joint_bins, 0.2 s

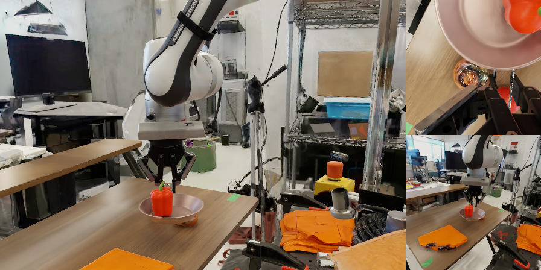R joints 14 35 -14 -114 11 148 48, 602 -3 91, -1 -1 -100, 82 57 -2, 23. Camera 160 694 398, 44 -87 -20, -89 -45 0

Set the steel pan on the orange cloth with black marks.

137 130 129 132 127 126 139 1
